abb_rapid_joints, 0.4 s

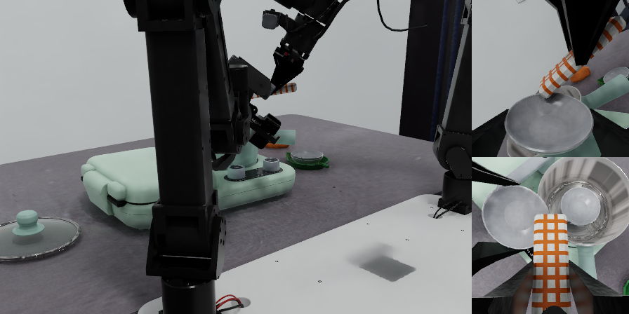R joints 39 83 83 -59 -2 -6, 275 -81 221, 35 34 -87, 70 -71 1, 33. L joints -50 87 27 61 -5 37, 286 -8 191, 70 -71 -2, -59 -57 -57, 77. Camera -440 593 361, 75 -61 -27, -63 -78 0
T_ROB_R: MoveAbsJ [38.7,82.7,82.5,-59.5,-2.3,-5.9], vmax, fine, tool0;
T_ROB_R: g_MoveTo 33.4;
T_ROB_L: MoveAbsJ [-49.5,87.2,27.1,60.7,-4.7,37.0], vmax, fine, tool0;
T_ROB_L: g_MoveTo 77.5;

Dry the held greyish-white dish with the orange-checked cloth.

T_ROB_R: MoveAbsJ [40.8,88.2,90.8,-62.6,-1.2,-4.1], vmax, fine, tool0;
T_ROB_R: g_MoveTo 21.4;
T_ROB_L: MoveAbsJ [-49.4,87.1,27.1,60.6,-4.6,36.9], vmax, fine, tool0;
T_ROB_L: g_MoveTo 65.1;
